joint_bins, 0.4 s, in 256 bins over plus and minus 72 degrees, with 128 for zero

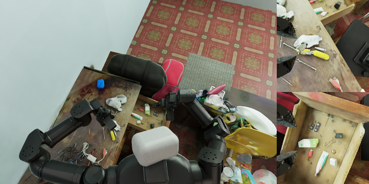R joints -42 -34 44 -84 51 -56 67, 457 -111 -16, 15 29 -94, 1 95 30, 58. L joints 106 104 100 -128 -6 -1 -85, 329 243 114, -8 -6 -100, -58 82 0, 41. Camera 31 53 1198, 42 -2 -91, -6 -100 -1

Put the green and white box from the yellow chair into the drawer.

140 104 117 101 109 131 135 162 128 128 128 128 128 128 128 115
